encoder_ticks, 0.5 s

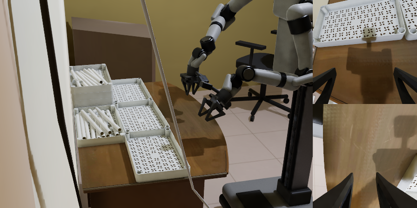R joints -43 24 -67 -89 -29 39 -64, 510 -43 103, 8 2 -100, 96 27 9, 34. L joints 14 18 3 -122 1 56 -1, 551 279 128, 75 13 -65, -1 -98 -20, 89. Torso joints 720. Base. Camera 1080 1723 834, -20 -90 -39, -98 22 0
1560,2322,1284,1034,1713,2493,1317,34,2208,2255,2084,655,2062,2681,2032,89,720,0,0,2048

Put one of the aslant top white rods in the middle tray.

1560,2322,1284,1034,1713,2493,1317,35,2208,2255,2084,655,2062,2681,2032,89,720,24,5,2048
